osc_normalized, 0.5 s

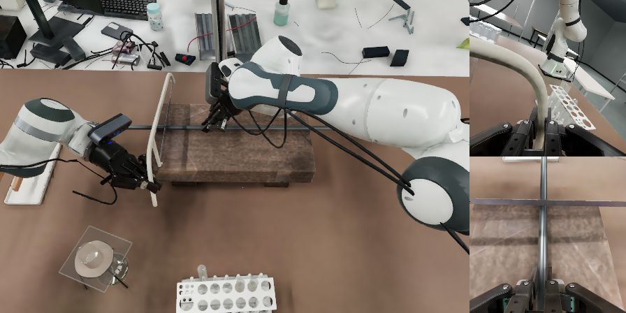R 616 39 149, -1 57 -82, 100 2 0, 14. L 387 151 199, -49 -85 -20, -82 37 45, 12. Camera -11 -29 932, 55 -2 -83, 1 -100 2

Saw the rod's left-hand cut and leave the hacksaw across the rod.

[-0.003, 0.000, 0.000, 0.000, 0.000, 0.000, 1.00, -0.538, -0.011, 0.026, 0.000, 0.000, 0.000, 1.00]
